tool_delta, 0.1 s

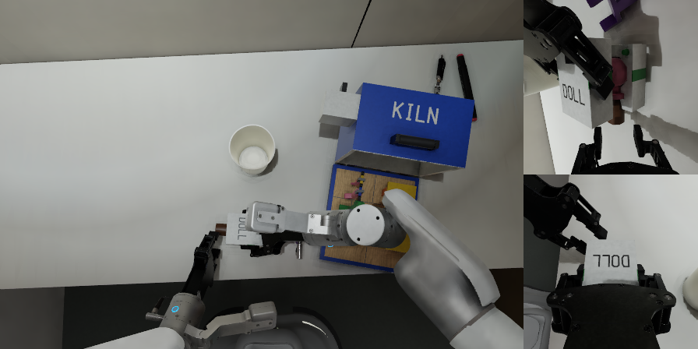R -28 780 48, -76 64 3, 4 0 100, 58. L -101 802 17, 19 69 70, -1 71 -71, 39. Camera 866, -1 98 19, 100 1 0

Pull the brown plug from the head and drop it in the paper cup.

R487502458500500500487 L499500520499502503501
